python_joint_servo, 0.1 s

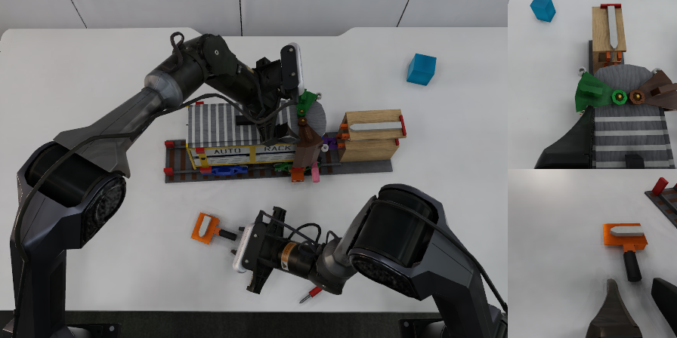R joints 58 127 -31 -1 -50 -16, 193 31 21, 35 67 -65, 93 -34 16, 40. L joints -31 127 -105 -40 57 75, 387 -64 187, 1 -63 -77, -100 -3 2, 89. Camera 11 5 845, 38 0 -92, -2 -100 -1
right.servo_j([1.016, 2.211, -0.546, -0.016, -0.878, -0.278])
right.gripper.move(0.040)
left.servo_j([-0.544, 2.218, -1.841, -0.691, 0.993, 1.307])
left.gripper.move(0.089)

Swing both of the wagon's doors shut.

right.servo_j([1.009, 2.173, -0.511, -0.030, -0.926, -0.271])
left.servo_j([-0.550, 2.223, -1.849, -0.692, 0.969, 1.304])
left.gripper.move(0.090)
